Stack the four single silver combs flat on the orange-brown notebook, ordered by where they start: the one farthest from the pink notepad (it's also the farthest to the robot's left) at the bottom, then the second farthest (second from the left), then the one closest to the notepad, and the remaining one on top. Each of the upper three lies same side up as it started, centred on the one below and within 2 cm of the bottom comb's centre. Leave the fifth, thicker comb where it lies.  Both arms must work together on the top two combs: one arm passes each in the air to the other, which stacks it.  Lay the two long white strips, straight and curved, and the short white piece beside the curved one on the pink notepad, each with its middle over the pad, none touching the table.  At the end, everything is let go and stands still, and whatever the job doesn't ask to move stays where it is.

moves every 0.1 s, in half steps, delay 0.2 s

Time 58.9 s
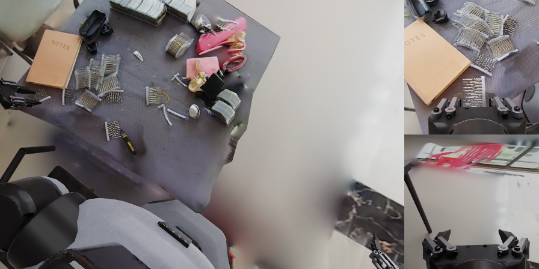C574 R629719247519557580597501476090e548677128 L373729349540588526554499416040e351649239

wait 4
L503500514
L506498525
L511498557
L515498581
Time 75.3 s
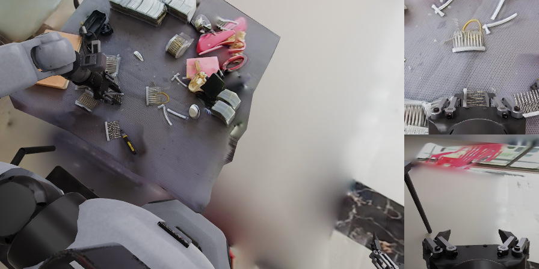C574 R629719247519557580597501476090e548677128 L436738351530595499503498400040e355627294

L506460499
L505464503
L503478505
L503490503
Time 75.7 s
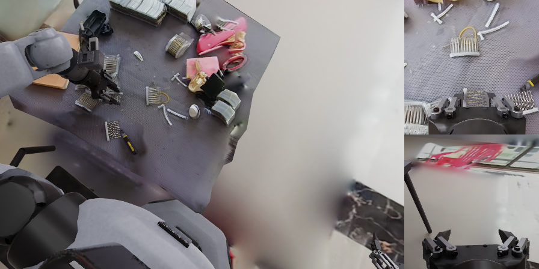C574 R629719247519557580597501476090e548677128 L437731350530595499502498400040e354627291

L502496501
hold
L502498501
hold
L502498501
L502498501
L502498501
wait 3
R485500506500496500500 L510500491502506500490
R470502511498494500500 L520500481502510500490
R436504525498486500500 L545502455500524500490
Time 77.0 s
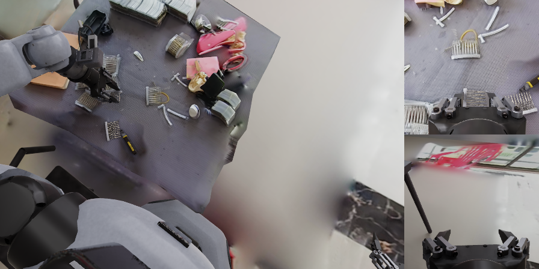C574 R628719248518557580597501477090e547676128 L438730350531595500501499400040e354627291

R408504536498480500500e506466480 L563506436498536500490
R379506547496474501494e511458477 L583508415498546500490
R364508552494468499494 L591510405498550500490
R357506556496468499492 L595508398498554500490
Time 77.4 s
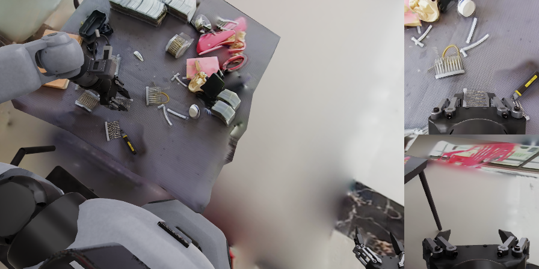C574 R612719254508559580599501489089e548673126 L450730340530595494479500402040e357627298

R361504555496468499495 L594508400498554500490
R358504554496468499494e546466504 L582512411498546500490
R360504553496470499495e562462510 L568518422498540500490
R354506553494468499494 L543526449498528500490
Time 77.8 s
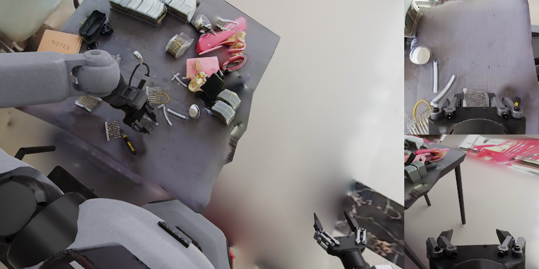C574 R584720265492562578599500511081e554668126 L470732321526595483445500416040e367628312

R354504553496468499495 L527530467498518500490
R357502554498468499494 L509532486500506502490e531492528
R358504552496468499495e582506571 L501532494e523490519
R360502553496468499494e571530586 L494520499
